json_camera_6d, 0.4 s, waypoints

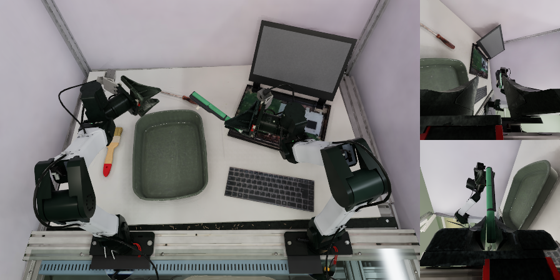R 60 -53 883, -94 -30 17, 7 31 95, 18. L -178 -144 922, 67 -56 49, 27 -43 -86, 59. Camera 958, -3 -51 -86
{"right": {"position": [0.060, -0.053, 0.883], "rotation": [0.337, -0.902, 0.271, 0.072, 0.312, 0.947], "gripper": 0.018}, "left": {"position": [-0.178, -0.144, 0.922], "rotation": [-0.694, -0.707, 0.133, 0.268, -0.426, -0.864], "gripper": 0.059}}

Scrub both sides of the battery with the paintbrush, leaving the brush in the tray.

{"right": {"position": [0.025, -0.081, 0.876], "rotation": [0.250, -0.897, -0.364, 0.323, -0.277, 0.905], "gripper": 0.000}, "left": {"position": [-0.271, -0.089, 0.961], "rotation": [-0.649, -0.761, 0.000, 0.670, -0.572, -0.472], "gripper": 0.058}}
